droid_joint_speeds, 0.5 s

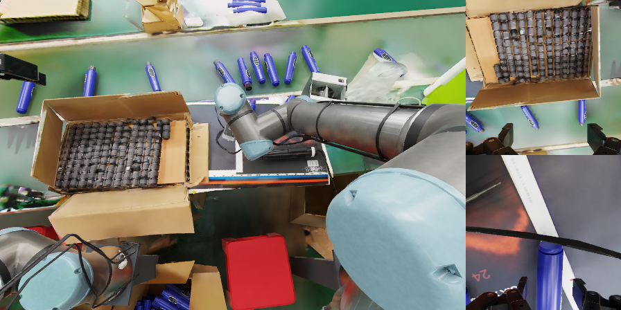R joints 121 -62 108 -150 -108 50, 514 -19 46, 36 -14 -92, 36 93 0, 58. L joints 72 -125 112 -103 -81 -16, 378 441 412, 45 2 -89, 0 100 2, 87. Camera 70 8 758, 40 1 -92, 2 -100 0

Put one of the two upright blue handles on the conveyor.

[-0.01, 0.03, 0.00, -0.04, 0.00, -0.01, 0.34, 0.00, 0.00, 0.00, 0.00, 0.00, 0.00, 0.01]
